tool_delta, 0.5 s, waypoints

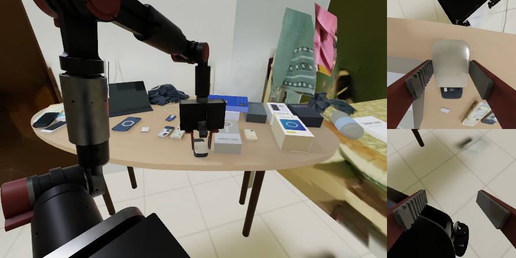R 373 755 -3, 23 81 55, 91 2 -41, 70. L 25 322 490, 0 100 -2, -100 0 -8, 50. Base. Head 47 28. Camera 364, 0 47 88, 100 0 0

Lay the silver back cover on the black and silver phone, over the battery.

R500500500500500500500 L495500504500500499495 E499500
